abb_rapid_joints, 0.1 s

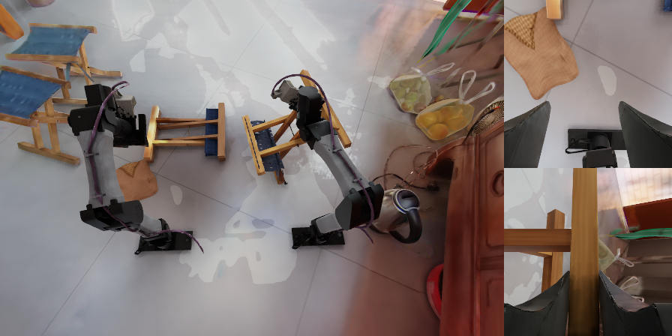R joints 18 83 79 -14 30 -59, 439 -282 346, 94 -21 -26, 15 -43 89, 26. L joints 11 86 110 -86 4 9, 280 357 305, 47 1 -88, 2 -100 0, 67. Camera -182 -21 990, 46 -3 -89, -3 -100 1
T_ROB_R: MoveAbsJ [18.1,82.8,78.9,-13.6,29.9,-58.7], vmax, fine, tool0;
T_ROB_R: g_MoveTo 26.1;
T_ROB_L: MoveAbsJ [11.2,86.2,110.0,-86.1,4.5,9.0], vmax, fine, tool0;
T_ROB_L: g_MoveTo 67.2;

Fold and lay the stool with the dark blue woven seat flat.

T_ROB_R: MoveAbsJ [15.7,87.8,80.0,-12.2,29.7,-47.8], vmax, fine, tool0;
T_ROB_R: g_MoveTo 15.7;
T_ROB_L: g_MoveTo 68.1;
